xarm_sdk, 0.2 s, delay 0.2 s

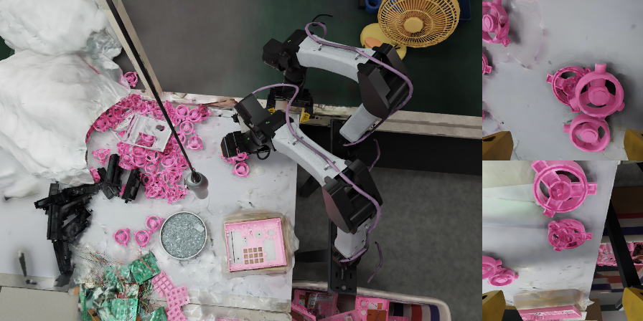R 191 -222 99, 2 47 -88, -100 7 1, 77. L 325 -113 88, 41 1 -91, -86 -34 -39, 72. Camera 295 203 1088, 2 -27 -96, -100 -8 0
right.set_servo_cartesian([190.9, -222.0, 99.2, 179.1, 28.1, -94.2])
right.set_gripper_position(697)
left.set_servo_cartesian([325.3, -113.3, 87.6, -157.0, -7.2, -71.7])
left.set_gripper_position(652)

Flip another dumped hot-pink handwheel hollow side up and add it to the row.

right.set_servo_cartesian([189.2, -220.0, 108.6, 174.4, 33.5, -103.6])
right.set_gripper_position(704)
left.set_servo_cartesian([331.2, -123.0, 72.2, -156.1, -6.9, -72.5])
left.set_gripper_position(648)
